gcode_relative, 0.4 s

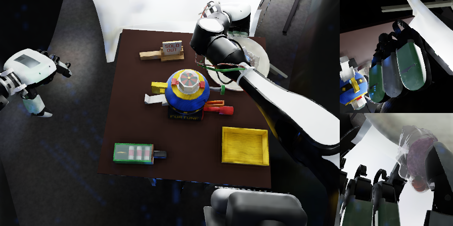R 611 -104 81, 17 34 -93, -90 43 0, 19, tips 46 93 66, 47 50 71, 21 76 6, 35 74 -10, 48 73 -25. L 423 344 91, -11 -51 -85, 96 -26 3, 97, tips 27 -131 74, 27 -7 78, 20 -73 13, 36 -71 1, 49 -73 -16. Camera 131 19 767, 35 3 -94, 7 -100 0

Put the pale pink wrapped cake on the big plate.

T1 G91 G1 X2.8 Y-10.9 Z-12.6 A-0.2 B-0.1 C-2.3 S0.8
